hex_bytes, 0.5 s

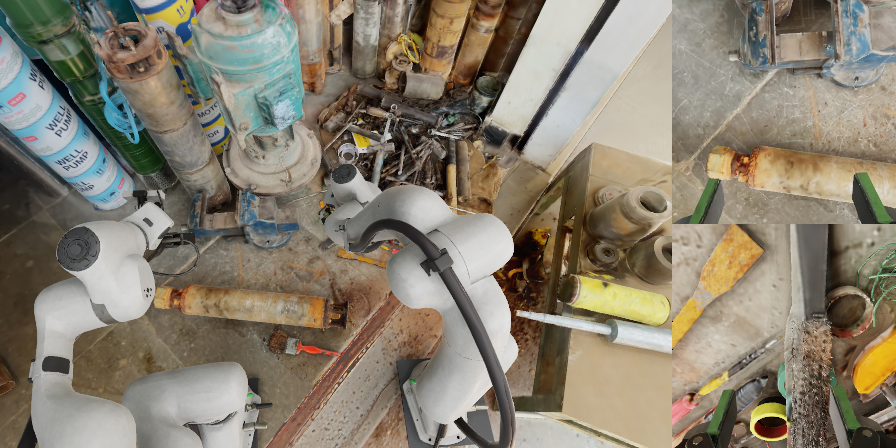R 62 1117 609, 16 98 8, -45 0 89, 63. L -422 810 404, -4 87 48, 100 1 7, 86. Camera 1213, -1 88 48, 100 2 0

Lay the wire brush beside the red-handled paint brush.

7D882881D7F98057E7440800800800800800800003
